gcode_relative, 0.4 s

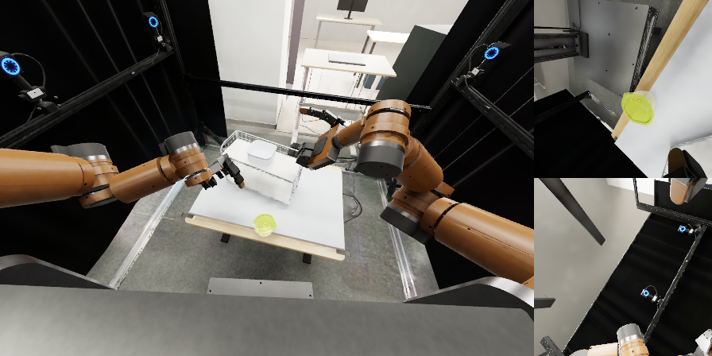R 657 -99 461, 47 80 37, 9 -46 88, 150, tips -95 -45 167, -184 -205 112, -162 -230 106, -37 -90 43, -19 -109 36. L 597 148 170, -27 -68 -68, 27 62 -73, 151, tips -94 46 167, -184 207 112, -161 231 107, -37 90 43, -18 109 35. Base. Head 0 50. Camera 96 -4 835, 64 0 -77, 4 -100 3

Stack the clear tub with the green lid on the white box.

T2 G91 G1 X-59.6 Y-33.3 Z-52.8 A14.8 B-11.9 C-24.6 S151.0
T2 M100 (middle) 0.4 -0.2 0.9
